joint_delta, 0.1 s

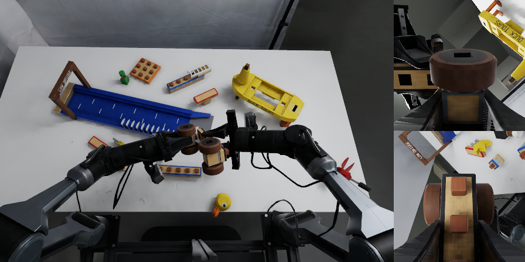R joints 33 75 -40 80 57 20, 218 -44 247, 15 92 -36, -70 -15 -70, 31. L joints -29 78 -29 61 -54 95, 229 17 226, 33 -94 -12, 64 31 -70, 31. Camera -6 2 851, 38 -2 -92, -1 -100 2

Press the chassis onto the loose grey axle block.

R500500500500500500469 L496509496494497505469
